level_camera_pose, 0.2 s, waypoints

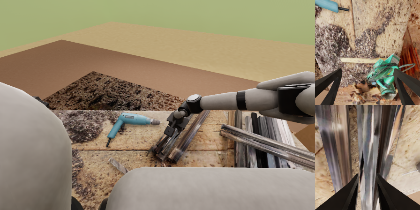R 108 579 383, 1 100 -1, -83 2 56, 29. L -410 317 219, -1 100 0, -2 0 -100, 89. Base. Camera 665, 0 70 71, 100 0 0
R527645346501600499417502556029 L397579305499600500498500400089 B500500500

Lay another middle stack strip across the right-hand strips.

R526646346500600499418500557037 L397579305499600500498500400090
